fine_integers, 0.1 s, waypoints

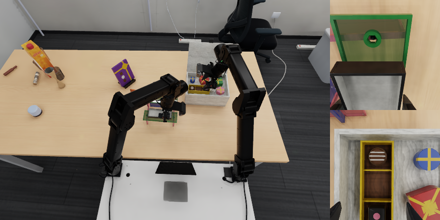R 446 -148 140, 1 43 -90, 100 -4 0, 61. L 278 70 87, 1 16 -99, -100 6 0, 50. Camera -189 31 905, 51 3 -86, 4 -100 -2
44572,-14797,13996,-20240,-19346,-4473,6114,27758,6966,8747,-20728,21988,1706,5004

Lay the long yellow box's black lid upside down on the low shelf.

44572,-14797,13996,-20295,-19285,-4418,6086,27958,6974,7747,-20709,22011,1628,3982
